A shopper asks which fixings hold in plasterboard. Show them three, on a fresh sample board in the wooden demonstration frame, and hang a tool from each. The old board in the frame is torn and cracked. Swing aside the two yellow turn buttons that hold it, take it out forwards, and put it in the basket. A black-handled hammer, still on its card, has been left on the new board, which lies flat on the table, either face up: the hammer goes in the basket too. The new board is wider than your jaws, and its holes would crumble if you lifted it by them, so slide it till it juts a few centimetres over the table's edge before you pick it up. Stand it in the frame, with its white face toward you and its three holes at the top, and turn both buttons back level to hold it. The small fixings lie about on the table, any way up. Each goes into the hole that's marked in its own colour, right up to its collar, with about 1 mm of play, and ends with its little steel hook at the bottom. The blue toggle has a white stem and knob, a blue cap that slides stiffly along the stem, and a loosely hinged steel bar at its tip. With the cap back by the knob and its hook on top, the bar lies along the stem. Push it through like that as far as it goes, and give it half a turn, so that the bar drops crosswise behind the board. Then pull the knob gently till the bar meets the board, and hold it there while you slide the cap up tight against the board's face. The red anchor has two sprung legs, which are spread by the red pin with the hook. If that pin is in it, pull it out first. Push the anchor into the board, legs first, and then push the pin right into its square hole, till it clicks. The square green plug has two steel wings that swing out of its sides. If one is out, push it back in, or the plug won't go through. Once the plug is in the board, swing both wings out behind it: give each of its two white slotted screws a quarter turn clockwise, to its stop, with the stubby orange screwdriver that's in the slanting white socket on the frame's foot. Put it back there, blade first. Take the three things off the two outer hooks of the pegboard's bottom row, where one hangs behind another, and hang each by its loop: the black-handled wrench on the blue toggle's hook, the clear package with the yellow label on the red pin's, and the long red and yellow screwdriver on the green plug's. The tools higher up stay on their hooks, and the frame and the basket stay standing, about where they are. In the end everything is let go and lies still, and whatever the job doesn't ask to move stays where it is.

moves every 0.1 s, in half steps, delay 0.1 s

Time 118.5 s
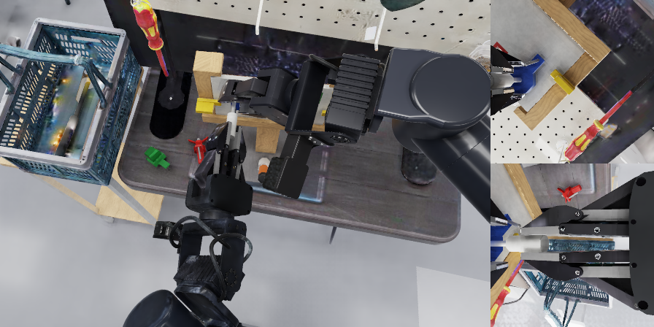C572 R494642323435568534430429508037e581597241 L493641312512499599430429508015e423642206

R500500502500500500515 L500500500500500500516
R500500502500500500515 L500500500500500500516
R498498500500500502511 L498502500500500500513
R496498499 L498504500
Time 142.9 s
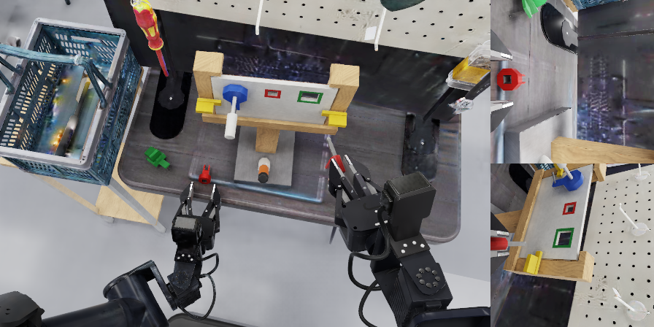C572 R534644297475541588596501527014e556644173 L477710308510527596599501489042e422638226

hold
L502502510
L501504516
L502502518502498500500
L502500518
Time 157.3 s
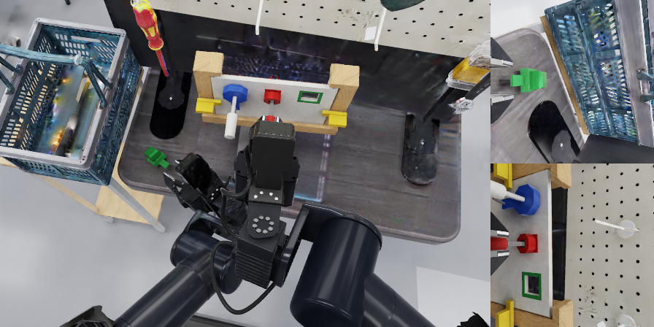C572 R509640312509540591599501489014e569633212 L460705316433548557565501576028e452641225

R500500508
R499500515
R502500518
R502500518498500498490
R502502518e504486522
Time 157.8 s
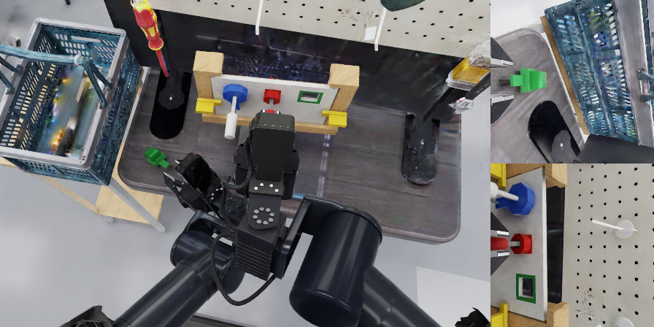C572 R509640315509540591599501489014e569632214 L460705316433548557565501576028e452641225

R501502516e508484521
R502502512
R502502510
R500502512
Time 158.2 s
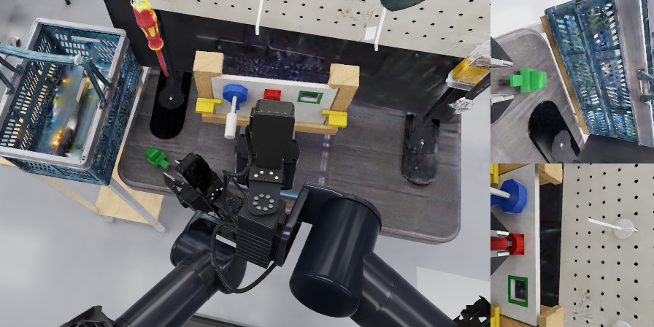C572 R509640318509541591599501489014e569630217 L460705316433548557565501576028e452641225

R500502510
R502502508e507488515
R501502506e509488513
R503502504
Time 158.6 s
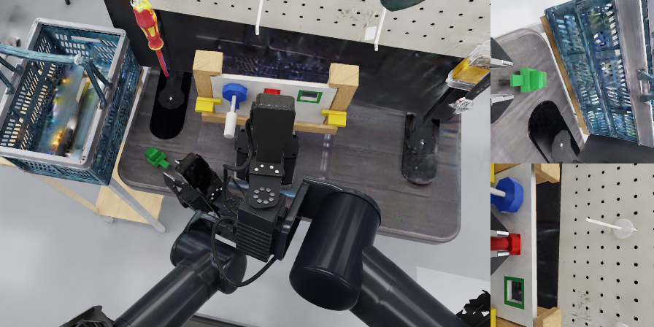C572 R509640319509541591599501489014e570629219 L460705316433548557565501576028e452641225

R502502502
R502502502
R502502502
R502502502
R502502502
R502502502
R502502502
R502502502
R502502502
R502502502
R502502502
R503502504
R503502505
R503502505
R503502505
R503502504
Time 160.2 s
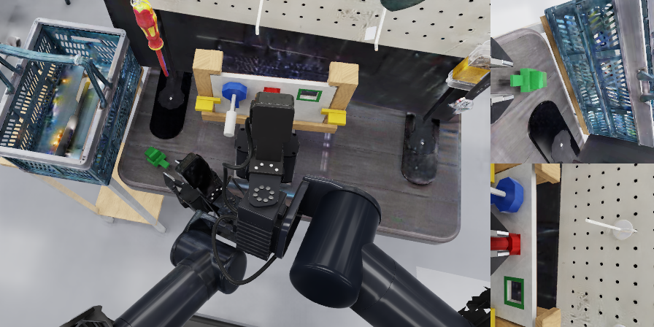C572 R509640320509541591599501490014e570628219 L460705316433548557565501576028e452641225

R503502504
R502502502
R502502502
R502502502
R502502502
R502502502
R502502502
R502502502
R502502502
R502502502
R503502504
R503502505
R503502505
R503502505
R503502504
R505502503
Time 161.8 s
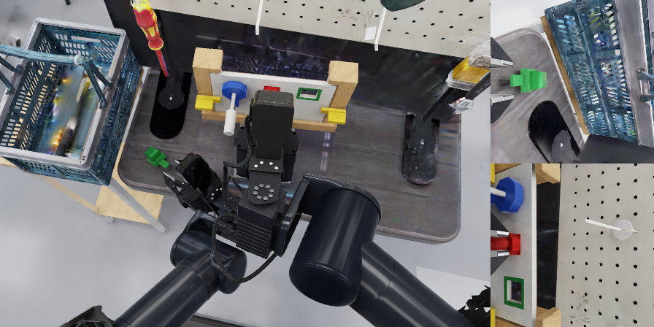C572 R509640320509541591599501490014e570628220 L460705316433548557565501576028e452641225

R505502503
R503502504
R505502503
R505502503
R505502503
R505502503
R505502503
R505502503
R505502503
R502502502500500500514 L481514518
R502502502500500500511 L466528531
R502500502500500500508 L472520524500496500500
R501492484 L487510515
R498486472 L493508514
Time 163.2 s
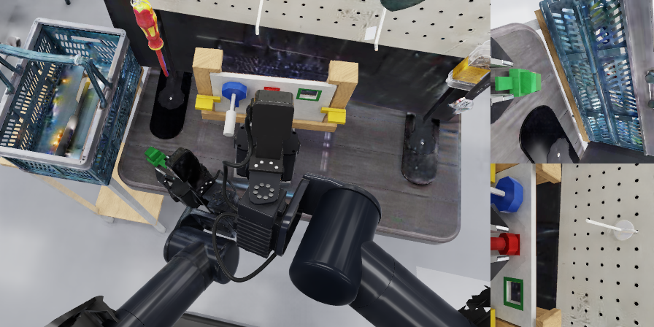C572 R509640320509541591599500490023e570628220 L455709320433548556565501576028e454639229

R496484468e514498497 L488508513e498492519
R498492482e513494502 L496502509e495494515
R497490486 L500496508
R499490484 L503498504
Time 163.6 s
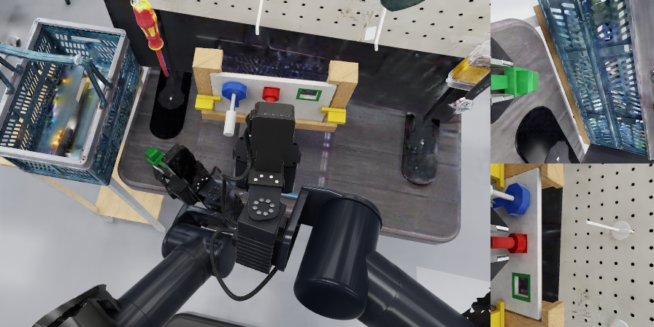C572 R509638315509541591599501490023e572628219 L453711322433548556564501577028e455637233

R497492484
R499496484 L504500501
R497496484 Le491500504
R497496484 Le489500506
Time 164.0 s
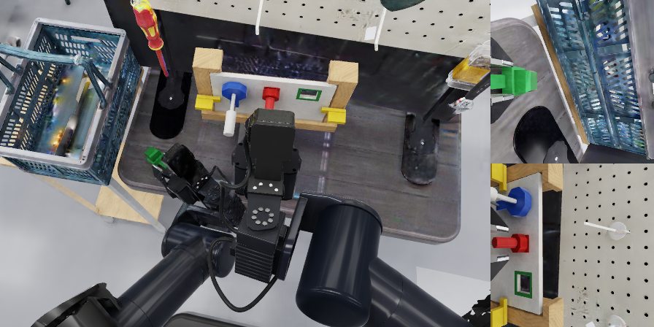C572 R508636312509541591599501490023e573628218 L453711322433549556564501577028e454637233

R499496484 L501494504
R500498490 L500496502500502500478
R499500496 L502500500500502500478
L502504498500500500488
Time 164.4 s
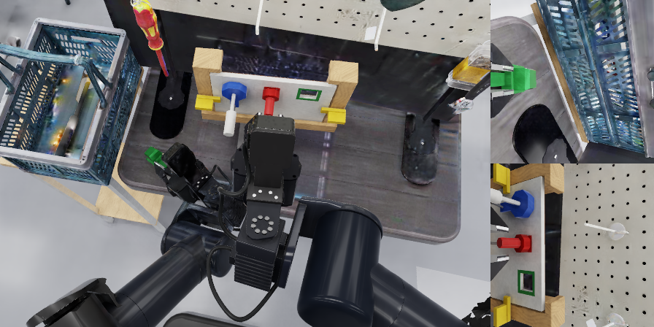C572 R508635310509541591599501490023e573628218 L453710322433548556565500576017e453637234

L502504498500500500493
L502504498498500498493
L501504496498500498493
L501504496
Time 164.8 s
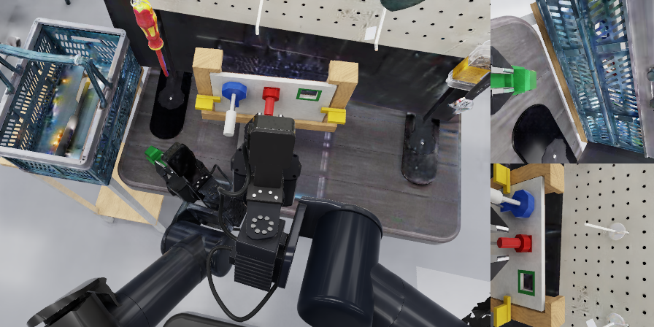C572 R508635310509541591599501490023e573628218 L453710322433548556564500577014e453637234

L501504496
L501504496
L501504496
L501504496
L501504496
L501504496
L502504498
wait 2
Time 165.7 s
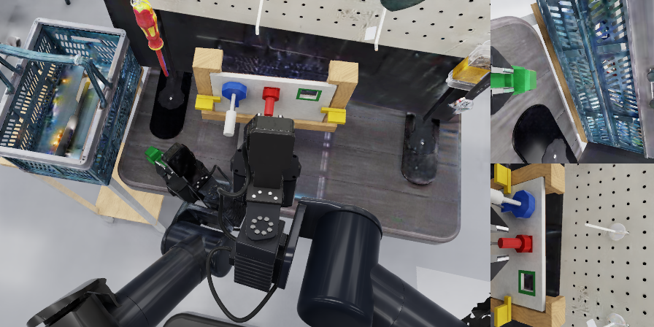C572 R508635310509541591599501490023e573629217 L453710322433548556564500577014e453637234

hold
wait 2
R504510491500496510523 L503474495500504498490
R511518482498492523523 L509444492501504496490
R517518482498494521515 L502438500505506495490
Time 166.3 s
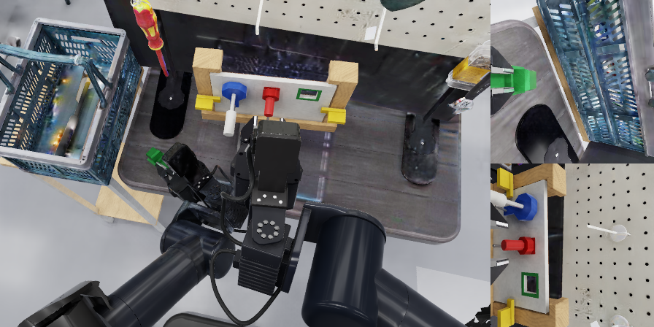C572 R508637309504542591600506493037e576629215 L454707321434550556565500576014e448638232

R517518482499494525500 L519452492509512484490
R516522476499490533500 L531462483515518473490
R523530473497490533500 L538472474514520471490
R523528473499490533500 L535476471512520471490
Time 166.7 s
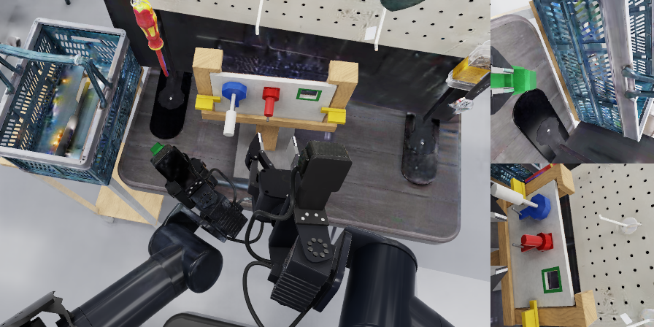C572 R510640305491542590597524499046e583631206 L459698319445553564570488571014e436640227

R523526473499490533500 L539476472514520471490
R523528473497490533500 L537476472514520471490
R523528475499490533500 L539476472512520471490
R523528475499490533500 L535474472512520471490
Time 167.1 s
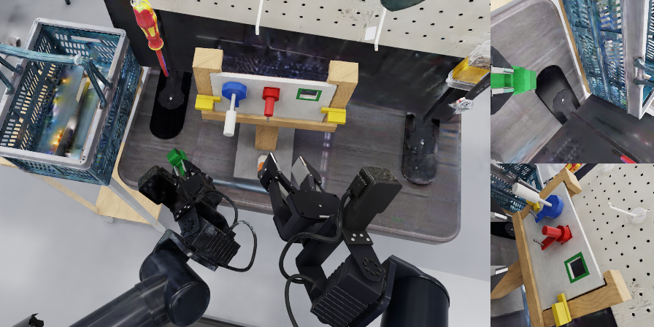C572 R513646298470538587586551508046e592631192 L468693313470556577574463556014e425641217

R525530474497490533500 L537474472512520469490e468500453
R525530474499492533500e518494445 L537474470512520471490e472498453
R525532474498492531500e512496449 L534476469512518471490
R525534474496490531500 L535476472512518471490
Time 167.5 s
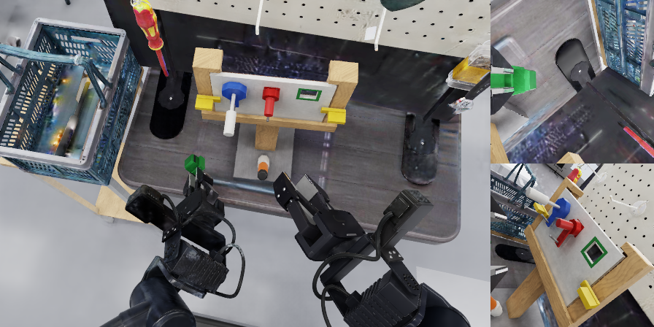C572 R516651292453529584569571514046e597629181 L477689307495553585571442541014e419641209

R528530478498492531500 L535474472512518471490
R528530478498492531500 L537474472514518471490
R525532474497490533500 L537474470514520471490
R528532476498490531500 L537474470512520471490
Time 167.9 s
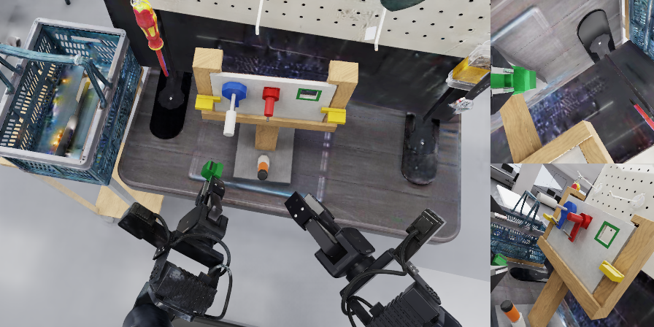C572 R519656287442518579550585518046e600628175 L484684303515544588562426527014e414640203

R526532476498490531500 L535474472512518471490
R526532476496490531500 L537474472512518471490
R526532476496490531500 L537474472512520471490
R526530478498490531500 L539472472512520471490
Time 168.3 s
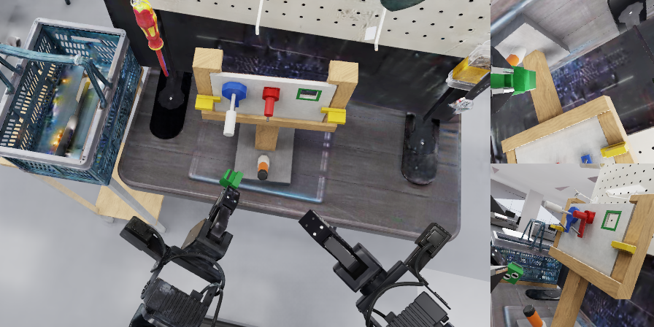C572 R524662281431501572522595520046e601627172 L494679296539528588543410510014e410638199

R516520491499496516500 L538472474512520471490
R504508501 L540472474514520471490
R498498502 L536474474515518473490e504502491
L537476472513518473490
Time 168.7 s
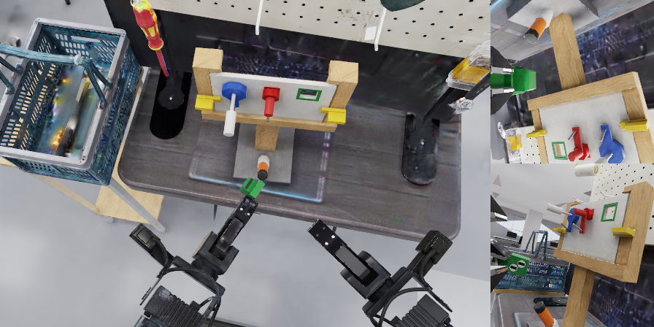C572 R527665278429494570511597520046e600627172 L502673290556509582523403495014e409637198

L534476477511516473490
L529480482510514478490
L524482489509512482490
L514486497506508491490
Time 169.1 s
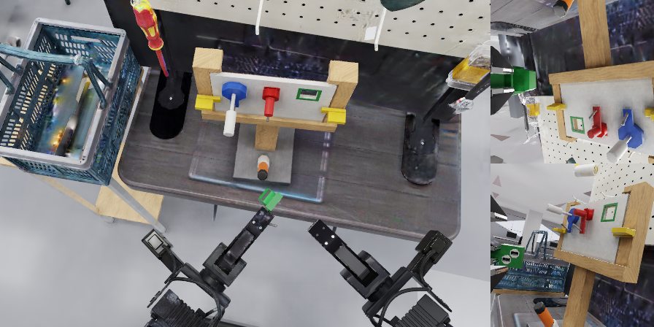C572 R526665278429494570511597520046e600628173 L509670284565492575503401487014e411638197

L512486498507506493490
L513484495506506491490
L515488495504506491490
L513486495504506491490
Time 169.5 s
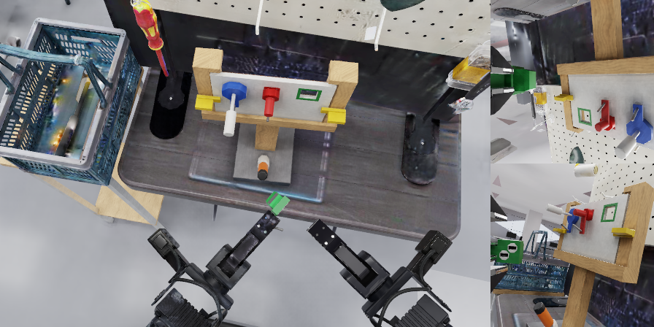C572 R526665278429494570511597520046e600628173 L511668283568486572496401484014e412638198

L513486495506506491490
L512486498506506491490
L512488498505504493490
L506490501
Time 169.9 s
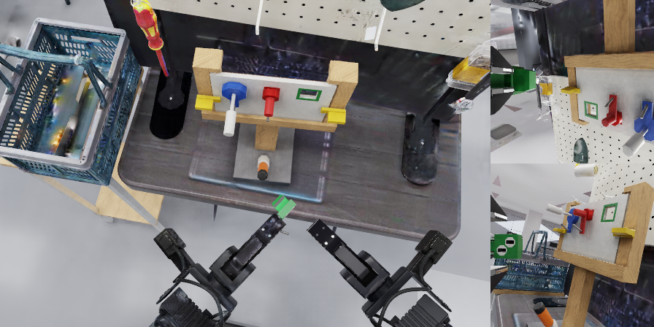C572 R526665278429494571511597520046e600628173 L514667281570480569490402482014e413639199

L504494501
L503494504
L503492504
L503492504
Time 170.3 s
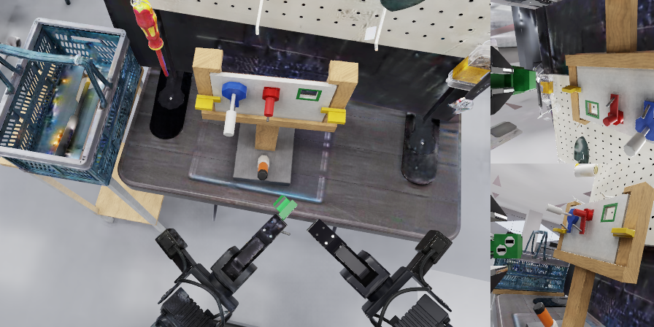C572 R526665278429494570511597520046e600628173 L514667281570479568489402481014e413639199

L502492502
L502492502
L502492502
L502492502
L502492502
L501494504
L500496502
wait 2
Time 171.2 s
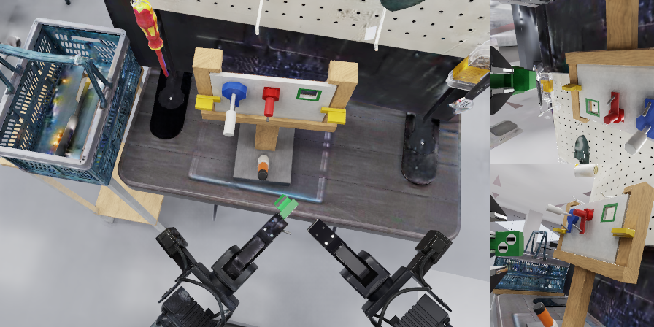C572 R526665278429494570511597520046e600628173 L514666281570478568488403481014e413639200

R487498515500498498500
R475498526
R473494526498498500500
R477498519
R483498516
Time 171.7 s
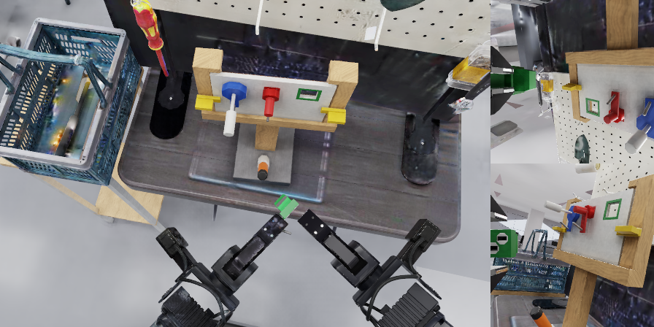C572 R522665283429495570512597519046e598630176 L514666281570478568488403481014e413639200

R487500509
R491502508
R489502508
R487500509
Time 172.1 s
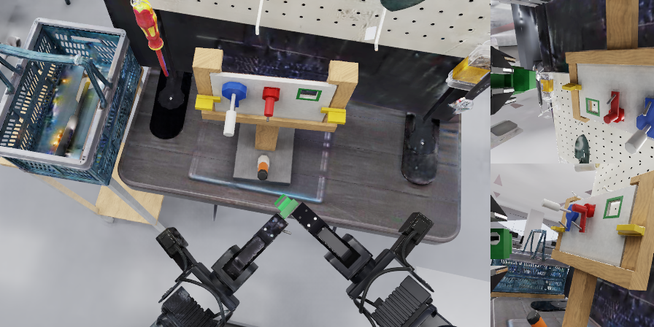C572 R520664285429495570511597519046e596631178 L514666281570478568488403481014e413639200

R489500508
R490502510
R493502506
R496500501
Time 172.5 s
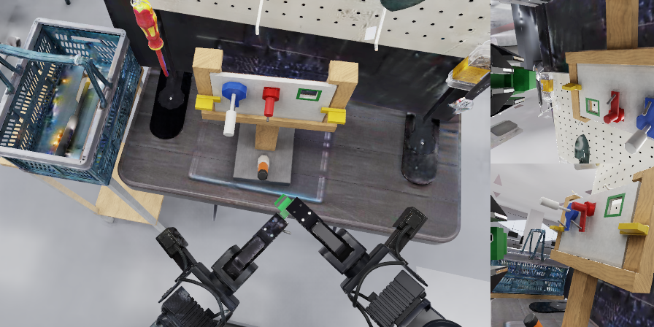C572 R518664287429495570511597519046e594632180 L514666281570478568488403481014e413639200

hold
R500502500498500498475
R498502498498500498475
R500498498500498500483
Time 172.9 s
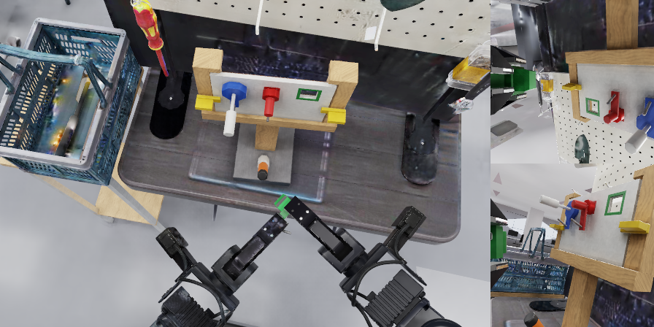C572 R517665287429496570512598519035e594632180 L514666281570478568489403481014e413639200

R500500498500498500488
R500500500500500500488
R500502498500500500488
hold
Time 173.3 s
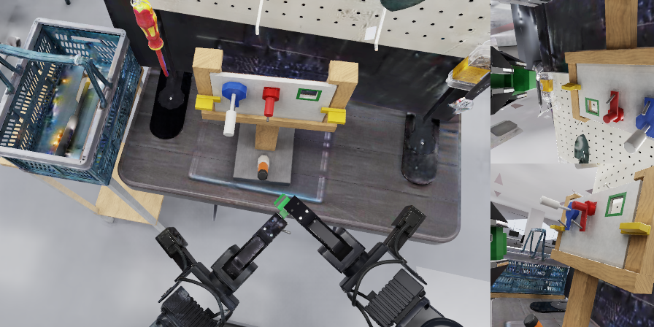C572 R517664287428495570512597519033e594632180 L514666281570478568489403480014e413639200

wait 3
L500500500500500500515
L500500500500500500515
L500500502500500500512
hold
hold
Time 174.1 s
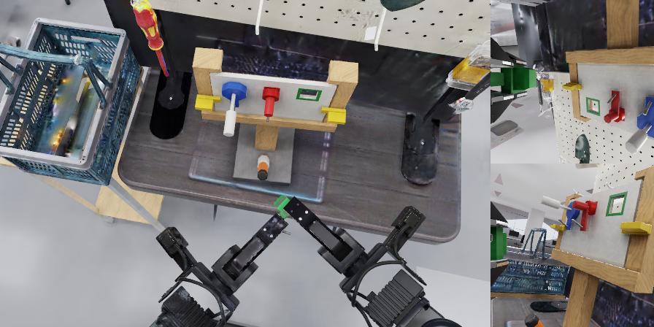C572 R517665287428495570512597519033e594632180 L515666281570478568488403480028e413639200

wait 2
L480508484
L465514466
R502490512503508485490 L454520456
R505482524509516472490 L454518456
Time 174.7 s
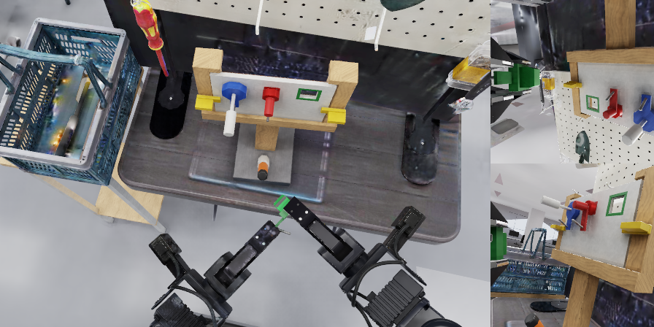C572 R517665288429497570515597519033e594632180 L510667277570477568488403480028e410638198

R506468527514518471490 L470512473
R505472525512518471490 L488508490
R503472526512518471490
R501472526512518471490
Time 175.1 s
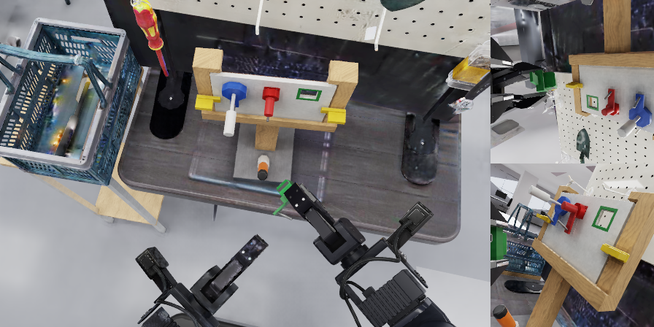C572 R519662292438506578537590522033e594632178 L506668273570478568488403480028e407636195

R499472525511518471490
R499470525512518471490
R497468527512518471490
R497470527512518471490
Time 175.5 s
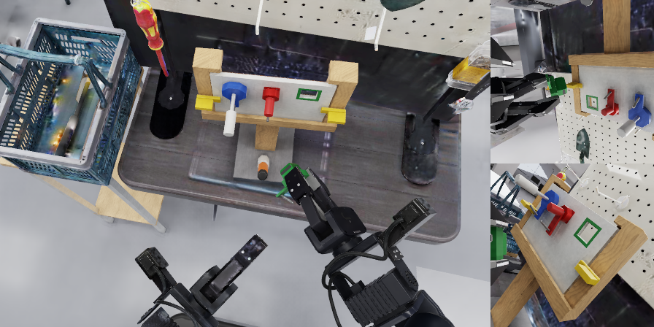C572 R520657299454513588563575521033e592633180 L506669273570478568488403480028e407636195

R499468527512518471490
R499470527512518469490
R499470527512516469490
R499470527512516471490
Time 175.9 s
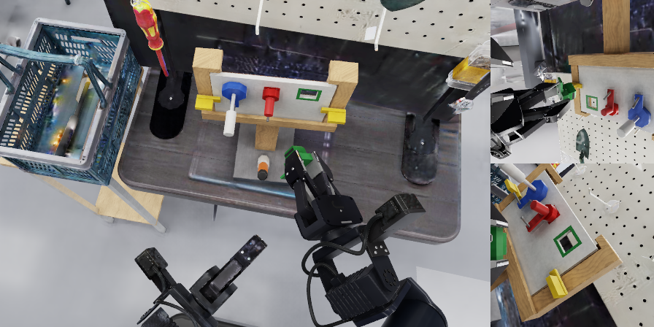C572 R521652304469515594579558517033e588635183 L506669273570478568488403480028e407636195

R500470529512518471490e472510524
R499474527510518469490e470510524
R502474528510518469490
R502472530512518469490
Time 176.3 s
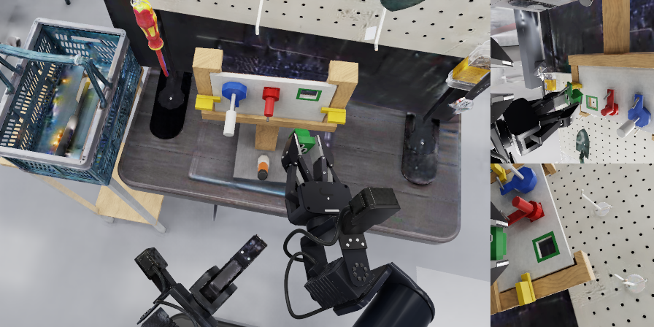C572 R522647309488512599594534508033e583637189 L506669273570478568488403480028e407636195

R499474527511516471490
R498478521510512478490
R500482518509510482490
R500492510504506489490
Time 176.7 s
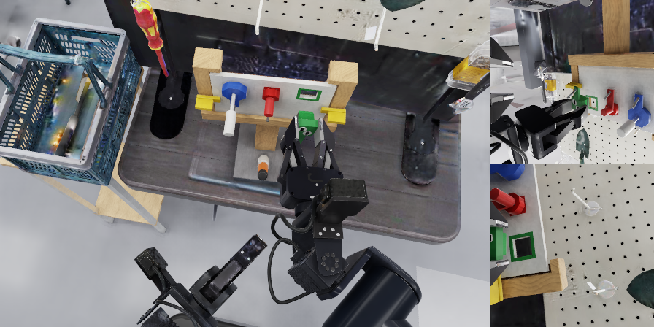C572 R523642314501506600599515498033e579637195 L506669273570478568488403480028e407636195

R500490508502504491490
R500488510503506487490
R498486513505508487490
R498488513505508487490
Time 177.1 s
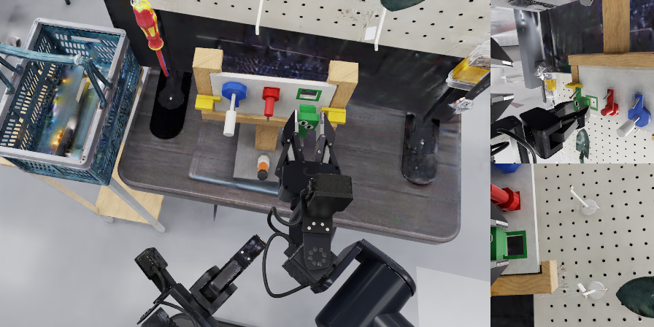C572 R523641316506503600600507494033e578637197 L506669273570478568488403480028e407636195

R498488513506506489490
R500490508503504493490
R499496504
R498496500
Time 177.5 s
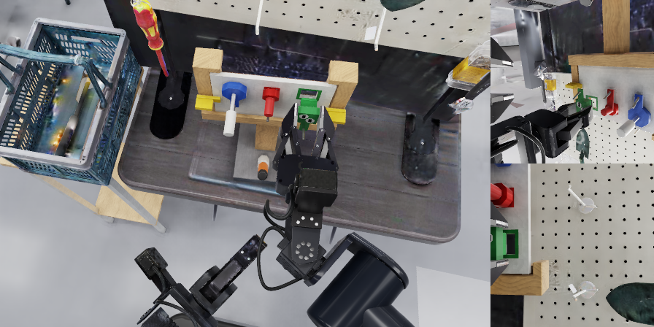C572 R523639318510501599599500490033e576637200 L506669273570478568488403480028e407636195

R498496500
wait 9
R503500504
R506500507
R506500507
R505502505
